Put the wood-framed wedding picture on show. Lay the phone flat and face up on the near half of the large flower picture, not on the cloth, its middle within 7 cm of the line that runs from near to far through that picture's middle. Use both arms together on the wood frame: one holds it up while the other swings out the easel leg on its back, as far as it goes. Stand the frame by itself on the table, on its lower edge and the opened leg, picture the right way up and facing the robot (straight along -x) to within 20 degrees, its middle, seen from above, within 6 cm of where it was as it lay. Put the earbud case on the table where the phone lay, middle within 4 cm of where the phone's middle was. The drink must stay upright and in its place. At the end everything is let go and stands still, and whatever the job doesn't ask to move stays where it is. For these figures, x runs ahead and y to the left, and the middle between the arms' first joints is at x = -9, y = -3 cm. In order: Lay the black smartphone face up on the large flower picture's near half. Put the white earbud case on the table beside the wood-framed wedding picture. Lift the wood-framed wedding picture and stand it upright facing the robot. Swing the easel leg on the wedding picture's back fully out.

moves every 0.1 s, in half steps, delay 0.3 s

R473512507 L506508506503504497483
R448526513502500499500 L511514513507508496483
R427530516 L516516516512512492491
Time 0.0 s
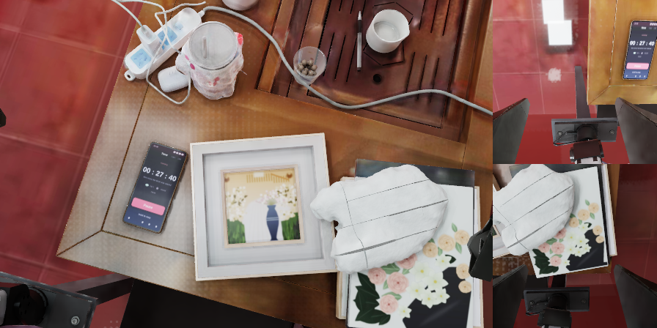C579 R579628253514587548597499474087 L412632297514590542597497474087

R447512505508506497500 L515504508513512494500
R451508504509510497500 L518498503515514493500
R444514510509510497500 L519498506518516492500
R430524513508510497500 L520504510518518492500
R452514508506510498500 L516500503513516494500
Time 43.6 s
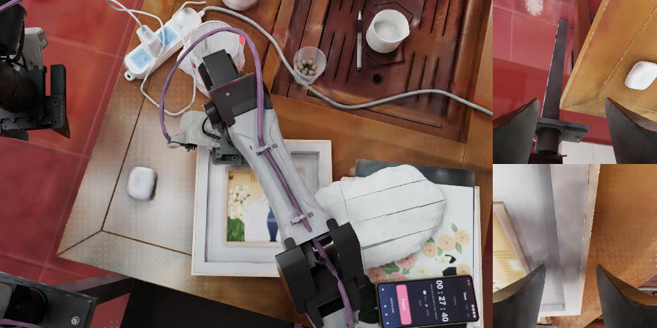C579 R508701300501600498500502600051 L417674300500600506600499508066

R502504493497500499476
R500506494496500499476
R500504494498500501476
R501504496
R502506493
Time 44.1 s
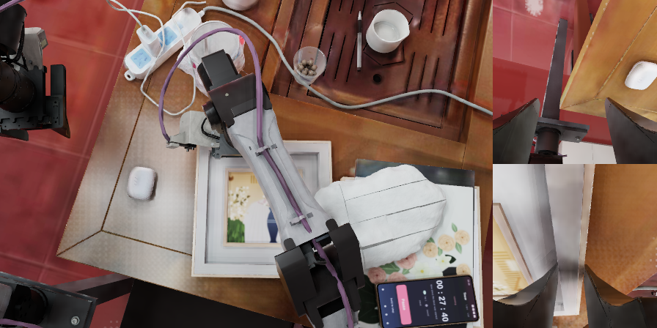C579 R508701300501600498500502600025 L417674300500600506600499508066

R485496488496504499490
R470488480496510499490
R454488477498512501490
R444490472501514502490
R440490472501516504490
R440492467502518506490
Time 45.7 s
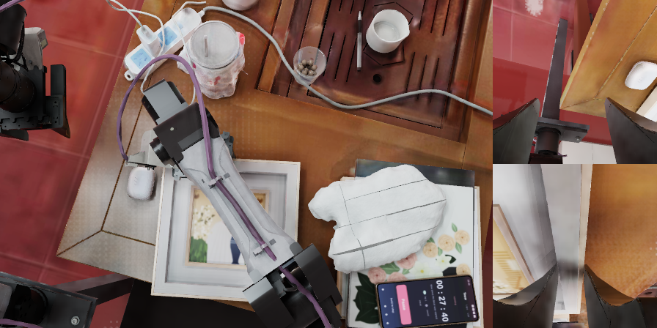C579 R492697291504600505505495600025 L417674300500600506600499508066

R497340509566500501490
R503340497566500501490
R510366499552502499490
R513372489551502500490
R516376478553502501490
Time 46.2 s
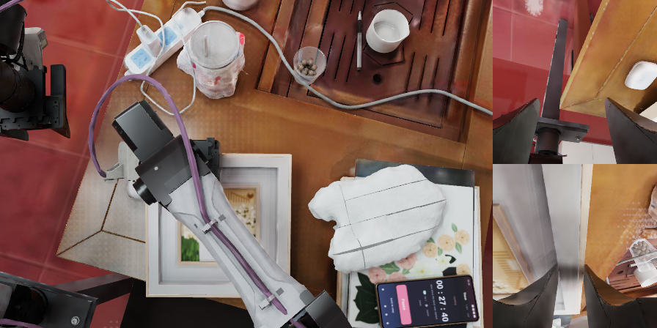C579 R488685291502596527500473596025 L417674300500600506600499508066

R518382477551502500490
R519384468550500498490
R521386461551500500490
R523392463548500499490
R525398462546500499490 L525502485497500499500
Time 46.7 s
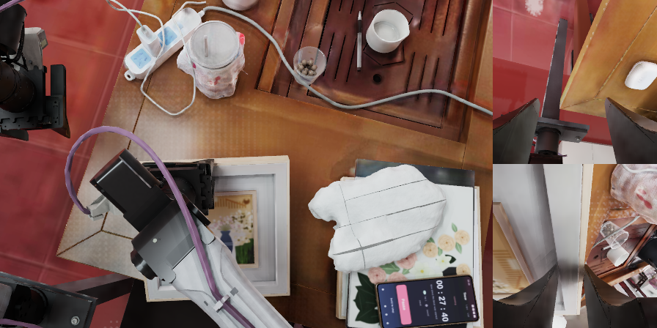C579 R485670283498585552496448585025 L417674300500600506600499508066

R526402464544500500490 L551506470493498498500
R529400461546500499490 L572508457489496499500
R527412474537502498490 L563508460491496499500
R529414473538502500490 L562512458489494499500
R529412473543502502490 L564514451487492500500
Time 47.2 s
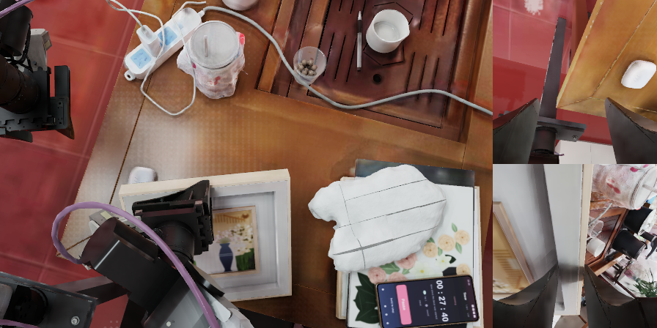C579 R484660273492572569493430571025 L421674299500600505600499508066

R530408465547502503490 L576518443485494499500
R532416477539506502490 L558518453487494500500
R535420478539508502490 L557520449485492501500
R534420476542506505490 L562522446484492501500
R533418468546504506490 L575524439481494500500
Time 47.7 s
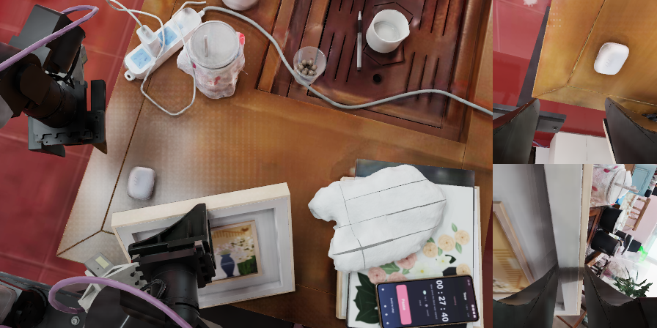C579 R484654264485559580489419558025 L435674293502600501600498509066

R535426478539508504490 L557522449485494501500
R537432477537510504490 L557518451485492501500
R534434476540512506490 L563516447485492501500
R535434467542510505490 L573518442484492501500
R537440477535512503490 L559512457487494500500
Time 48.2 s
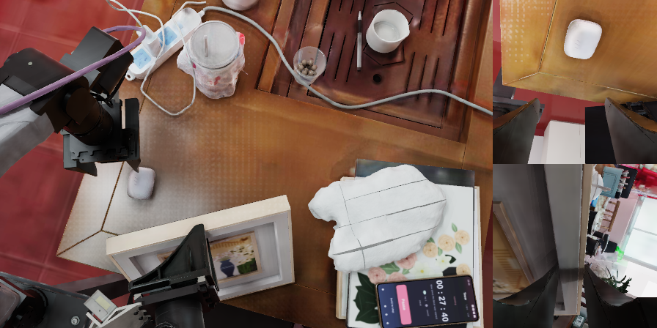C579 R484649258479543588489410542025 L447676285503600495599498511066

R535444478533514504490 L561510461489492497500
R532448475535514505490 L569508460489492497500
R531450466540512506490 L580512450486492496500
R533452474530512502490 L564510458489494497500
R532472477521510499490 L560518459484490497500
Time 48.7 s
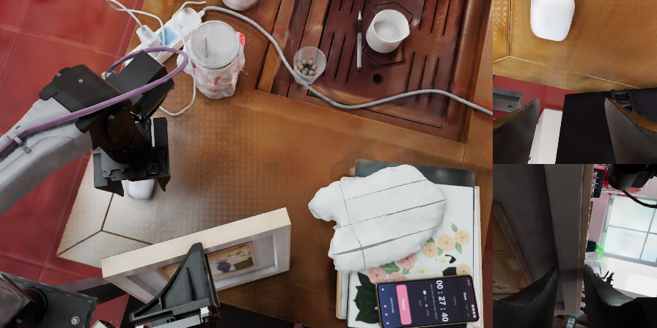C579 R484646252475524594493403523025 L459679277502599487599500514066

R527488474519508500490 L564526459482490496500
R524500471519506500490 L568532452478490497500
R518504479514506497490 L560528459480492496500
R514504491507506496490 L550524466481492494500
R512504498503506495490 L542524473483492493500
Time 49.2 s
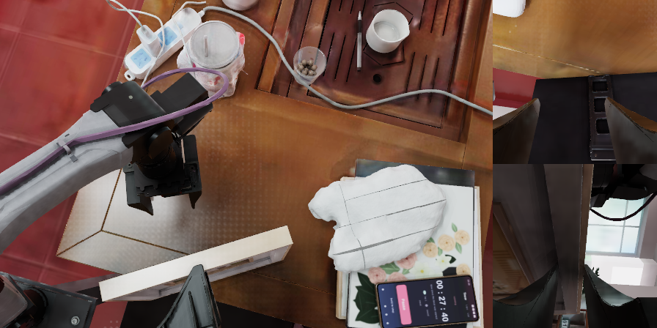C579 R485645245472506596498400506025 L470683269503597477598501518066

R511504501501506496490 L537524473485494494500
R511504503500506494490 L533522472486496496500
R511504503500506494490 L527518474486496496500
R511502503501506496490 L522518478489498497500
R511502503501506496490 L520516478491498497500
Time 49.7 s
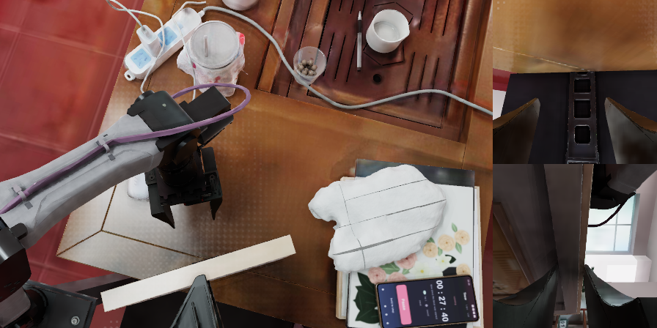C579 R485645243472501596500400501025 L478688265507594467597501522066

R511504503501506496490 L520516478491498497500
R511502503501506496490 L520516477491498497500
R511502503501506496490 L516516478489500499500
R511502501501506496490 L510512480492500501500
R509502501501506496490 L509510482
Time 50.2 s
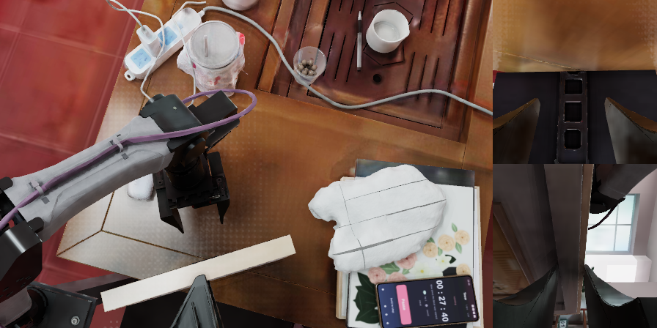C579 R485645243472501596500400501025 L481690264509592463597500525066

R509502501499504496490 L508504485
R507502502 L508504485
R506500500 L506504485
R504500501 L506504485
R504500501 L504504488
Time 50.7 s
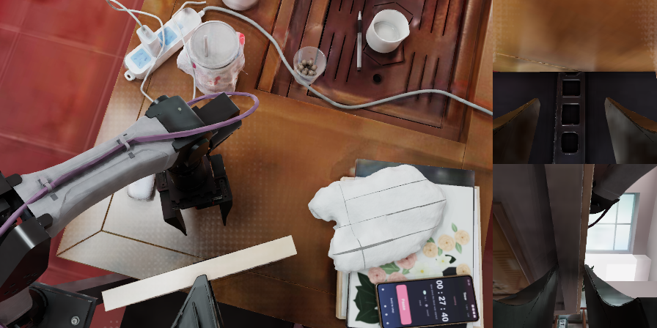C579 R486645243473501596499400501025 L482692263510591460597501526066

R504500501 L501506491
R504500501 L498506494
R504500499 L496506495
R504500499 L496506495
R504500501 L496504495
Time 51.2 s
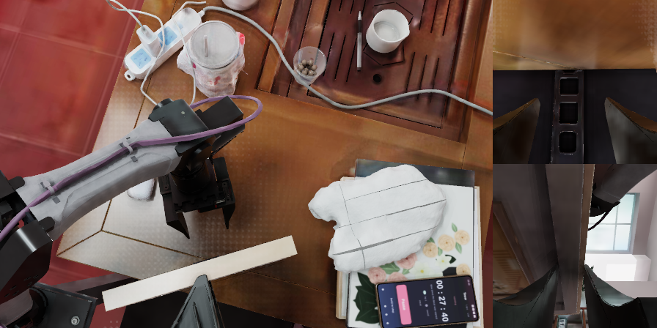C579 R486645243473501596499400501025 L483691261510591460597500525066

R506500500 L497504497
R504500501
R506500500
R506500500
R506500500
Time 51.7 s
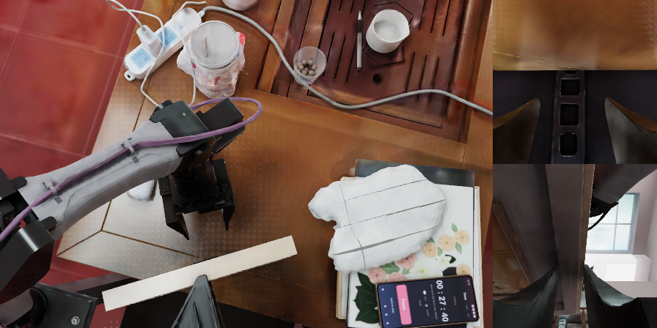C579 R486645243473501596499400501025 L483692261510591459597501525066

R506500500 L502498480497498499500
R504500501 L505498465494496496500
R504500501 L508492455494496496500
R504500501 L513480462496494493500
R504500501 L512470473499494490500
L513466481501494489500
L512466485503496491500
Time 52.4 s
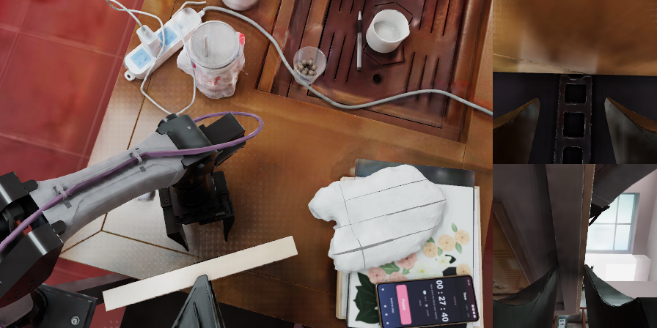C579 R486645243473502596499400501025 L483696255508589455597504526066

L512468485503496491500
L512470485503498491500
L512470485506498492500
L511470488506498492500
L508470493506498492500
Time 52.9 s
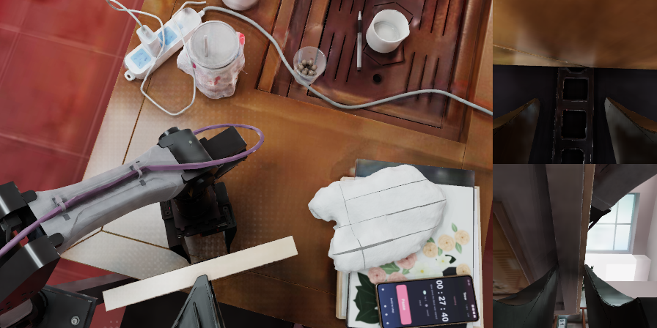C579 R486645243473502596499400501025 L484695250510588453596504528066

L508470499504498492500
L506472500504500492500
L507472502504500492500
L509472501505500490500
L509472501505500490500
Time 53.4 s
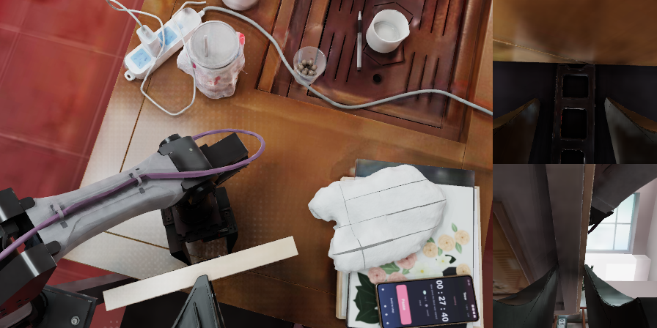C579 R486645243473502596499400501025 L484695248510588454596504528066

L506474500504500492500
L504484499
L502494499
hold
hold
hold
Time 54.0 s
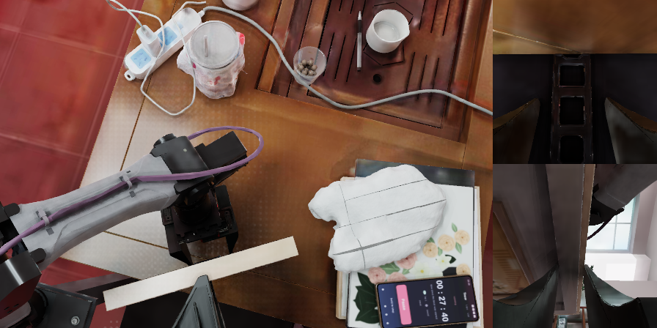C579 R486645243473502596499400501025 L485692249514589456596500529066

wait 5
L502498499499500498465
L502498499500500500465
L500500500500500500481
L502500499500500500492
L500502500500500500492
L500500500500500500492
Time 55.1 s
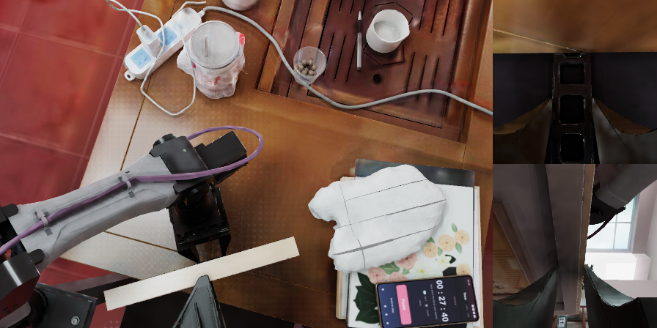C579 R486645243473502596499400501025 L485692249514589456596499529040

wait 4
L497498511509500503490
L495496523522500508490
L492494534531500511490
L489490544538500513490
L486486547542500513490
L486484551544498513490
L484478554544498513490
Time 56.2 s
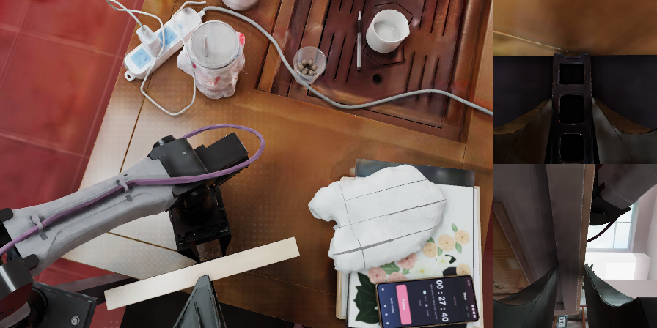C579 R486645243474502596499400501025 L485691250512592462596499528040

L482474554545498514490
L483468556545496514490
L481464557547496514490
R496500499 L480458555546494512490
R496500499 L480454553546494512490
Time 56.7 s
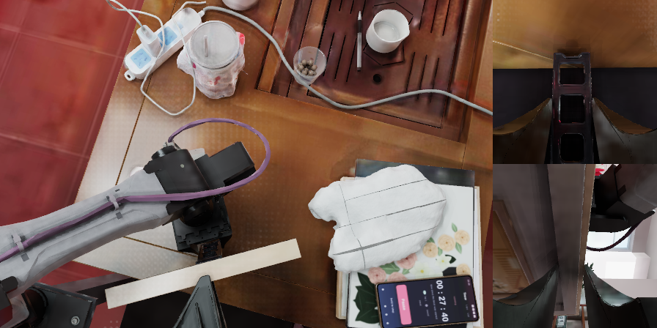C579 R487645243474502597498400501025 L484690255506598483597499526040

L482458546535494509490
L485462537523494505490
L489468529516494503490
L489470525511494503490
L491472522511494501490
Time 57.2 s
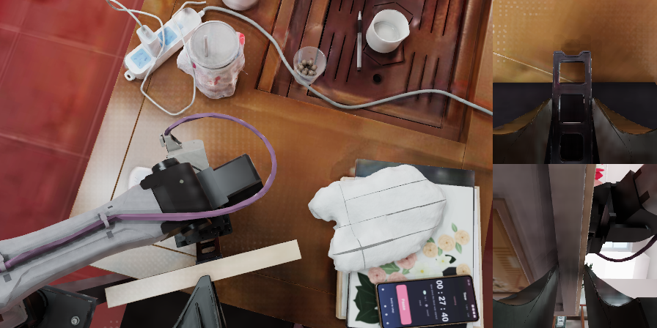C579 R487645243474502597498400501025 L483688260499600504597500525040

L490472520511494501490
L492476515508496499490
L495482510
L499490503
L502494499
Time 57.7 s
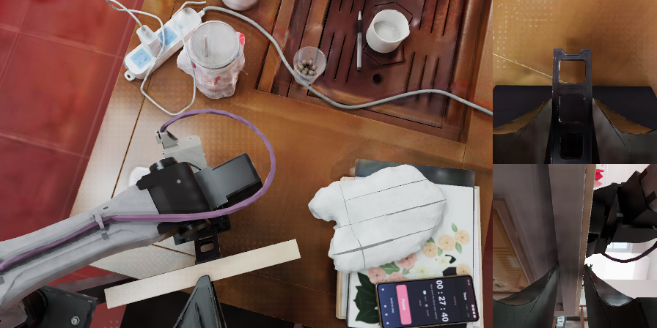C579 R486645243474502596498400501025 L482685262498600509596500527040

L502494499
L502494499497502497527
L502494499497502497527
L505504503499502498518
L503528508
